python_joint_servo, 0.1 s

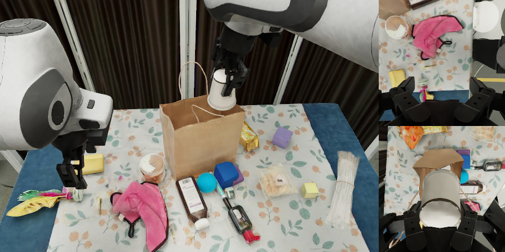R joints 16 3 -1 -107 14 109 36, 538 -48 343, -7 22 -97, -94 -34 -1, 55. L joints 0 -40 1 -154 0 112 45, 325 253 290, -3 0 -100, -100 -1 3, 85. Camera -9 29 818, 65 0 -76, 0 -100 0
right.servo_j([0.275, 0.050, -0.015, -1.870, 0.246, 1.900, 0.620])
right.gripper.move(0.055)
left.servo_j([-0.008, -0.696, 0.015, -2.686, 0.007, 1.960, 0.783])
left.gripper.move(0.085)

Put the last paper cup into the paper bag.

right.servo_j([0.266, 0.071, -0.006, -1.851, 0.261, 1.892, 0.621])
